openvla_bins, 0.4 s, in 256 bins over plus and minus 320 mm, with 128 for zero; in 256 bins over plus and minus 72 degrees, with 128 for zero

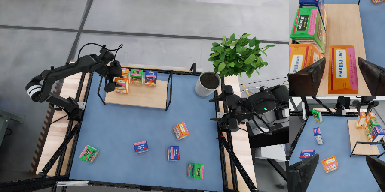R 297 60 711, -82 16 55, 9 -91 40, 80. L -139 -84 963, 60 38 71, -11 91 -40, 55. Camera 1016, 2 -39 -92

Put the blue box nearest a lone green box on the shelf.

128 128 128 128 128 128 255 128 124 119 128 128 128 194
